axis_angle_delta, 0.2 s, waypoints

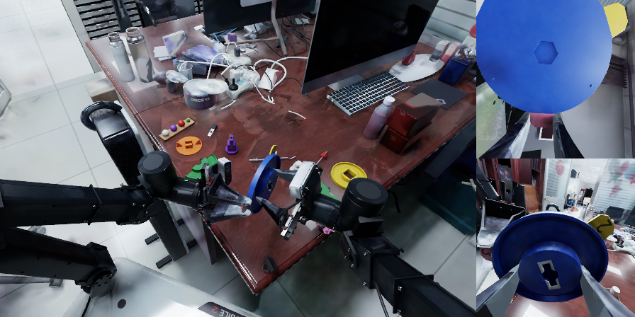R 273 -14 204, 19 98 -8, 97 -18 13, 75. L 201 21 213, 7 -100 5, 13 6 99, 30. Camera -43 -61 654, 61 24 -75, 36 -93 0

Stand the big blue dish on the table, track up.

right position: 0.1 -0.1 -0.1; rotation: -0.33 0.52 -0.79 0.5; gripper: 3.5
left position: 0.0 0.0 0.0; rotation: -0.85 -0.52 0.03 0.1; gripper: 4.5
